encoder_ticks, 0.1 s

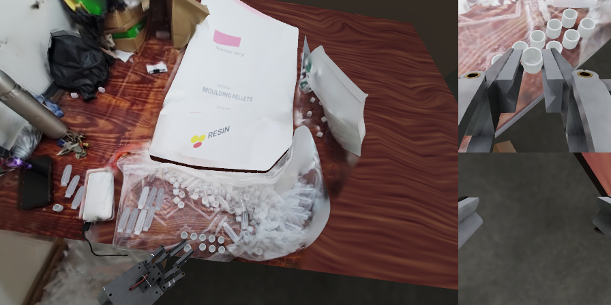R joints 135 -26 -88 -123 83 131 13, 312 -481 148, 29 -4 -96, 60 -77 21, 83. L joints 9 88 28 -59 -44 21 -69, 548 -71 53, 47 -56 -68, -77 -64 0, 16. Camera 527 -132 651, 46 -12 -88, -8 -99 9
3584,1750,1046,650,2992,3535,2197,83,2148,3054,2365,1375,1543,2285,1266,16

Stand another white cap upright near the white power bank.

3584,1747,1045,646,2992,3536,2202,83,2147,3051,2361,1371,1549,2289,1263,11
